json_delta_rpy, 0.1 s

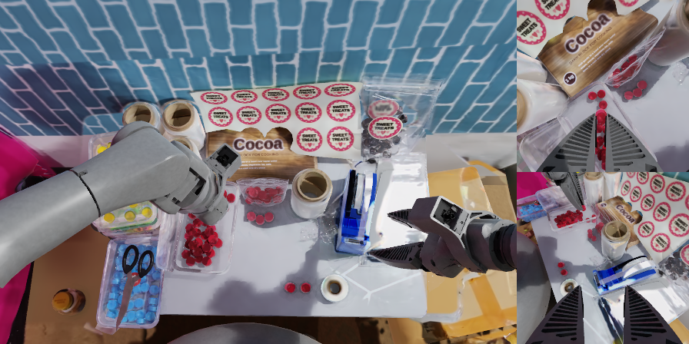R 488 -275 167, 25 44 -86, 87 -50 0, 71. L 576 54 84, 17 -3 -98, -64 -76 -9, 14. Base. Camera 314 -74 954, 36 4 -93, 0 -100 -4

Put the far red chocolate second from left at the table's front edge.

{"right": {"grip": 0.60}, "left": {"position": {"x": -15.8, "y": -2.4, "z": -2.9}, "rotation": {"roll": 0.1, "pitch": 0.2, "yaw": 1.3}, "grip": 0.09}}
